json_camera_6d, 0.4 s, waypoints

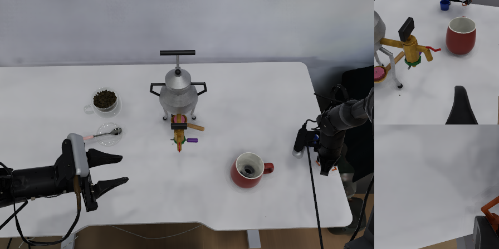R 422 118 868, 29 58 76, 41 -79 45, 10. L -146 99 620, 85 -6 52, 34 82 -46, 43. Camera 850, 1 -49 -87
{"right": {"position": [0.422, 0.118, 0.868], "rotation": [-0.863, -0.185, 0.471, 0.414, -0.793, 0.447], "gripper": 0.010}, "left": {"position": [-0.146, 0.099, 0.620], "rotation": [0.400, -0.571, -0.716, 0.341, 0.819, -0.462], "gripper": 0.043}}

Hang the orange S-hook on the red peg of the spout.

{"right": {"position": [0.262, 0.067, 0.860], "rotation": [-0.805, -0.519, 0.287, 0.592, -0.733, 0.334], "gripper": 0.000}, "left": {"position": [-0.146, 0.099, 0.620], "rotation": [0.401, -0.572, -0.715, 0.343, 0.818, -0.462], "gripper": 0.043}}
